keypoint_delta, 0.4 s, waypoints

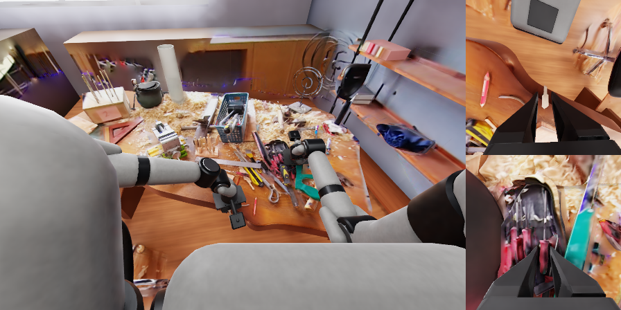R 260 604 553, -3 83 56, 100 0 6, 22. L -9 614 312, 1 100 -1, -96 0 -29, 23. Base. Camera 626, 0 72 69, 100 0 0

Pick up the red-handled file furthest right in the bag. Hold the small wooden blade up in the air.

R500500501519499502475500500 L500500500524501508479501494 B500500500
